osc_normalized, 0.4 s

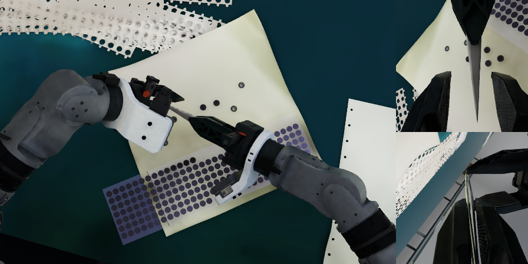R 298 -31 133, 48 83 -28, -29 45 84, 5. L 312 2 134, 10 -70 -71, -79 38 -49, 29. Camera 142 -25 858, 19 -1 -98, 1 -100 1

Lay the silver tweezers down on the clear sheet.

[-0.090, -0.129, -0.082, 0.029, 0.062, -0.074, 1.00, 0.000, 0.002, 0.001, 0.000, 0.000, 0.000, 0.26]
